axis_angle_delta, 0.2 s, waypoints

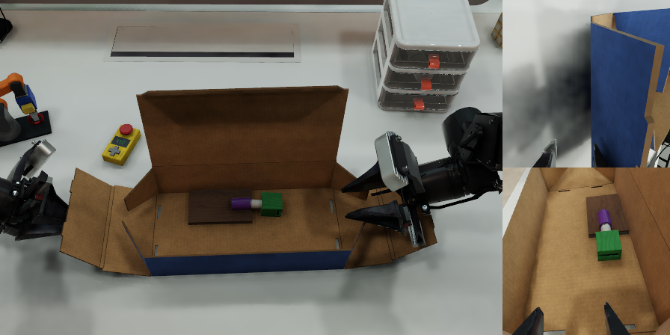R 386 -151 77, -1 91 -40, 100 2 1, 40. L 367 253 51, 2 -76 -65, 2 -65 76, 25. Camera 11 -7 698, 58 0 -82, 0 -100 0

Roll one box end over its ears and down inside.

right position: 0.0 0.0 0.0; rotation: -0.85 -0.53 0.05 0.2; gripper: 4.0
left position: -0.5 -2.4 1.6; rotation: -0.99 -0.11 0.02 6.1; gripper: 3.8
